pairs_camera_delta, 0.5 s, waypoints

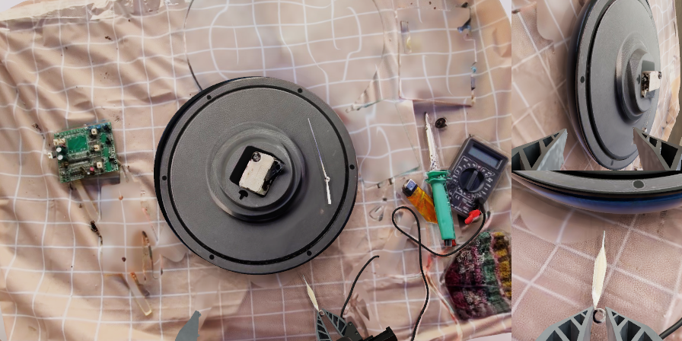R 103 222 691, -29 -46 84, 87 -48 4, 7. L -77 209 611, 27 -71 64, 17 -62 -76, 42. Camera 741, -1 -13 -99

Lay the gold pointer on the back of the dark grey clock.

R: position x=-42 y=-57 z=-41 rotation rx=-1.7 ry=-1.7 rz=-26.3 grip=-5 | L: position x=+0 y=+0 z=+0 rotation rx=+0.1 ry=+0.0 rz=+0.0 grip=+1
